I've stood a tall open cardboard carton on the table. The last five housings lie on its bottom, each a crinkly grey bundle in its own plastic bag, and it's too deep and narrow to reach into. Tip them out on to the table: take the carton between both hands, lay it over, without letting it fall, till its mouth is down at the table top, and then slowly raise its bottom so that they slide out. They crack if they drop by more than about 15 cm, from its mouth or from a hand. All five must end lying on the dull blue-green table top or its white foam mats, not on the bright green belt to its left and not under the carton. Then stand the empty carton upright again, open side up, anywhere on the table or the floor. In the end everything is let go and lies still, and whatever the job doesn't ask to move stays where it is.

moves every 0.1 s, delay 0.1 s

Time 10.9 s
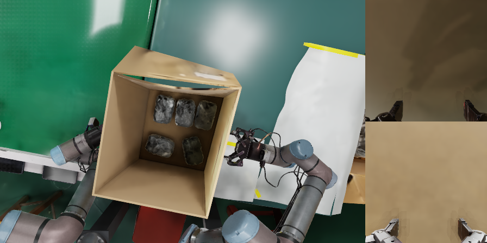C593 R530808213406475525525500597088 L441817236588512546500596474088

R494499501 L506499499
R494499501 L506500499
R494499501 L506500499
R495499501 L505499499
R495499501 L505499499
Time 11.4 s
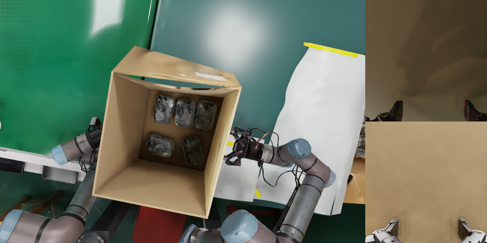C593 R528808213406475525525500597088 L443816236589512545500597474088

R495499501 L504499499500501500500
R495499501 L504499499
R496499501 L503499499
R497499501 L503499499
R497499500 L503499499
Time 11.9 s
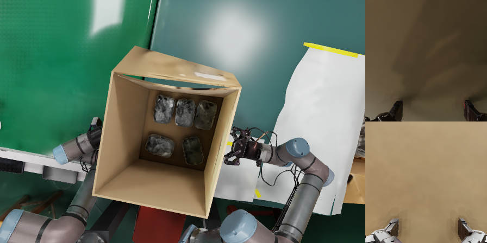C593 R527808214406475525525500597088 L444816235589512544500597474088

R497499500 L503499499
R496499500 L504499499
R496499500 L504499500
R496499501 L504499499
R496499501 L504499499
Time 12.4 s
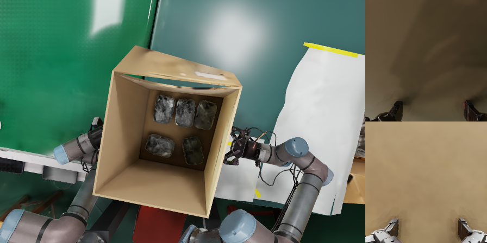C593 R526808214406475525526500597088 L445816235589512544499597474088

R497499500 L504499498
R497499500 L504499498
R497499500 L505499497
R498499500 L504499497
R498499500 L504499497
R498499500 L504499497
R498499500 L504499497
R498499500 L504499497
R498499500 L504499497
R498499499 L504499497
R498499499 L504499497
R498499499 L504499497
R498499499 L504499497
R498499500 L505499497
R498499500 L505499497
R497499500 L505499497
R497499500 L505499497
R497497500499500501500 L505496497499502500500
R498494500 L505494497
R498489500 L506489497
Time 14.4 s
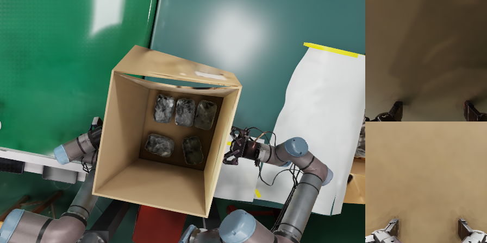C593 R526808214406475525526500597088 L445816236588513545499596474088

R499485500498499501500 L506485496498502500500
R500481501497499501500 L507480497497502501500
R500477502496499501500 L508476498496501501500
R502476503493500501500 L509474498494501501500
R503475503492500502500 L510474498492501502500
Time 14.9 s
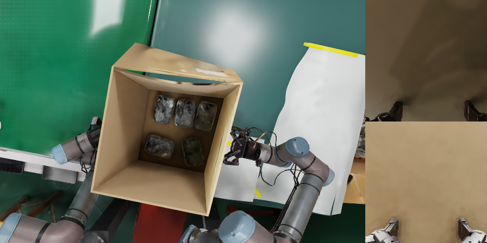C593 R526803215407475526526504597088 L445812236589515544498595470088

R504475504489500502500 L511474499490502502500
R506476505488500503500 L513474499489502502500
R507477506486500503500 L514475499487502503500
R509478507485500503500 L516476500485502503500
R510479508483500504500 L517477500483501504500
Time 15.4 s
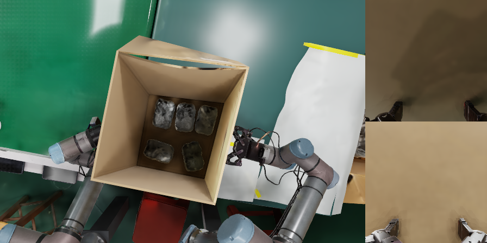C593 R528797216408476529526516595088 L447806237588523541495591459088

R512481509481500504500 L518478501482501504500
R511484507484500504500 L517482500484501503500
R509488506487500503500 L515485499488501502500
R506491504491500502500 L513488498491501502500
R504493503493500502500 L511490498494501501500
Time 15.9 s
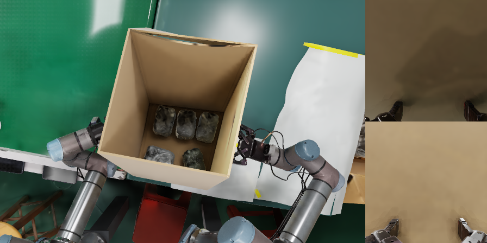C593 R531793219409477534525533591088 L450802238587533536492583444088

R503495502495500501500 L510491498495502501500
R502495502496499501500 L510492497496502501500
R502495502496499501500 L509492497496502500500
R502495501496499501500 L509493497496502500500
R502496501496499501500 L509493497497501500500
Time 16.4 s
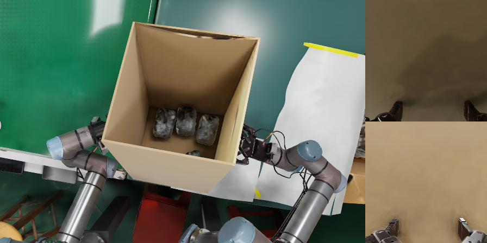C593 R532792220409478535525538589088 L451801239587536534491579440088

R502496501496500501500 L509494497497501500500
R502496501497500501500 L509493497497501500500
R501496501497500501500 L509493497497501500500
R501496501497500501500 L509493497497501500500
R502496501496499501500 L509493497497501501500
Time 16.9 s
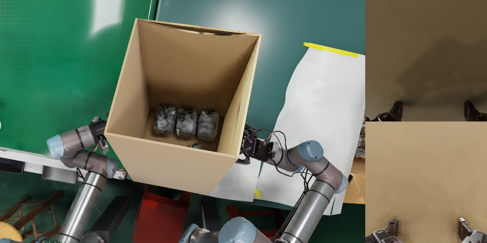C593 R533792220409478536524541588088 L452801239586538533490577437088

R501496501497499501500 L508493497
R500497501 L508493497
R500497500 L507494497
R499498500 L507495496
R499498499 L506495496
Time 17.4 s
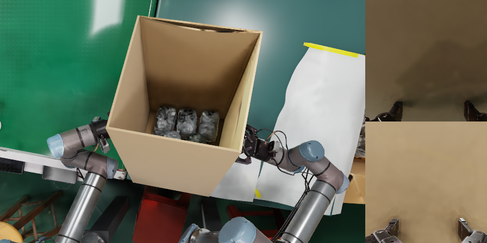C593 R534791221409478536524544587088 L452800239586540532490575435088

R499498499 L506496496
R498498499 L506495496
R498498499 L506495496
R498498499 L506495496
R498498499 L505496496
R498498499 L505496496
R498498499 L505496496
R498498499 L505496496
R498498499 L505496496
R499498501498500500500 L507495497498502499500
R501497502496500501500 L509494498496502500500
R505496504491500501500 L512493499491502501500
R508495507487500502500 L515492500487501501500
R512494509483500503500 L518493501483501502500
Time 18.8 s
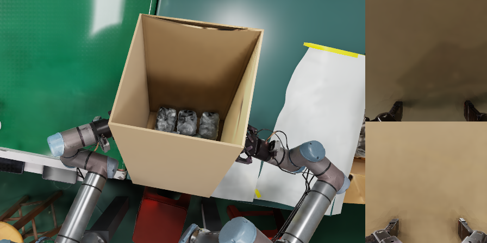C593 R535791221410479537524549584088 L453800240586542529488572432088

R515495510480500504500 L521493501480501503500
R516497511478500504500 L523494502478501504500
R517498512477499505500 L523495502477501504500
R516502512476499505500 L522498502476501504500
R516504512476499505500 L522502501476501504500
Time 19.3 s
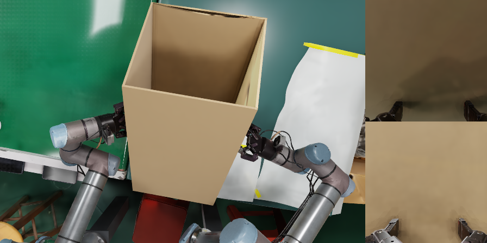C593 R540791225411484542521567571088 L458799241584551519486555417088

R515507511476499504500 L521505501476501504500
R515509510477500504500 L521507501477501503500
R513511509478500504500 L520509500477501503500
R513513509478500504500 L519510500478501503500
R511515507480500504500 L517512500480501503500
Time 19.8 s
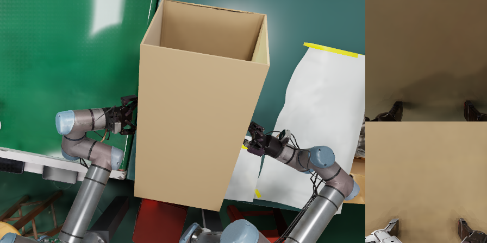C593 R545794228411490545517583553088 L462802243581558506484532407088

R510517506482499503500 L516513499481501502500
R508518505484499503500 L514514499484501502500
R507518505486499502500 L513515499485501502500
R504514503490499502500 L511511498489501501500
R504514503491500501500 L510511498491501501500
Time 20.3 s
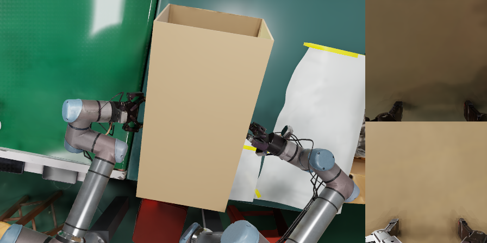C593 R548799230411495546514592538088 L465807243579561495483514403088

R503513502491500501500 L510510498492500501500
R502512502492500501500 L509509498493500500500
R502512502492500501500 L510509498492501500500
R502511502492499502500 L509508498492501500500
R502511502492499502500 L509508498492501500500
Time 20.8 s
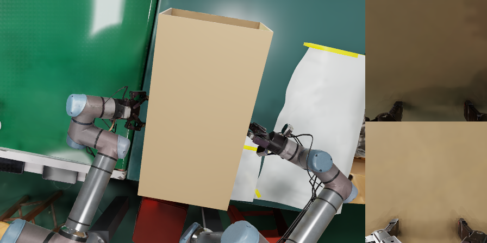C593 R549804231412497547513595529088 L466811243578562490483506402088

R502509501493499501500 L509506498493501500500
R502509501492499502500 L509505498492501501500
R502509501491499502500 L509504498491501501500
R502508501490499502500 L509503498490501501500
R502507501490499502500 L509503498490500501500
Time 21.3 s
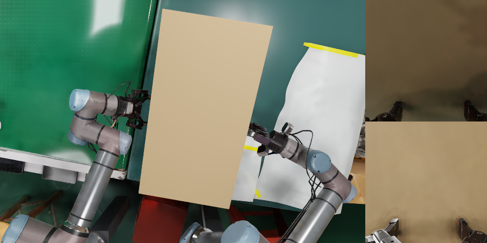C593 R551807232412500547511597522088 L467814244577562485483497402088

R502505501491500501500 L509502497492500500500
R502504501491500501500 L509500497491500500500
R502503501490500502500 L509499498490501501500
R502502501489499502500 L509498498490501501500
R502502501489499502500 L509498498489501501500
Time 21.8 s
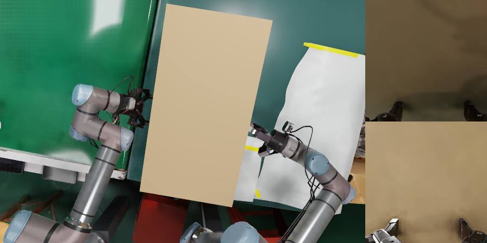C593 R552809233412503547509599512088 L468815244576561479483487402088

R501501501491499501500 L508498498491501501500
R501501501491499501500 L508498497491501500500
R501501501491499501500 L508498497491500500500
R500501501490499502500 L508497497491500500500
R500501500490500502500 L508497498490500500500
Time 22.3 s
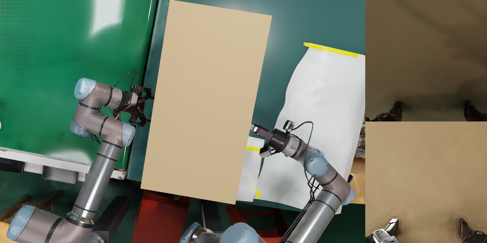C593 R553809234411506546507600502088 L469816243575560473483477404088

R500501500490500502500 L507497498490500501500
R500500500489500502500 L507497498489501501500
R500500500489499502500 L507497498489501501500
R500500500488499502500 L507497498488501501500
R500500501490499501500 L507497498490500501500
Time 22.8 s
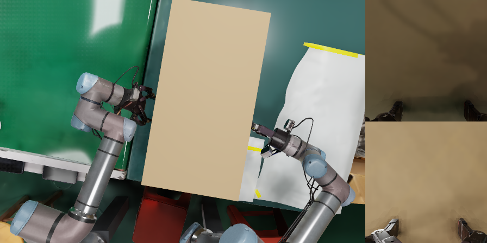C593 R554810234411509545505599491088 L470816243574558466484466407088

R500500501490499501500 L507496498490500501500
R500500501490499501500 L507496498490500501500
R499499501492499501500 L506496498492500500500
R499499500495499501500 L506497498495500500500
R498498500497499500500 L505497498
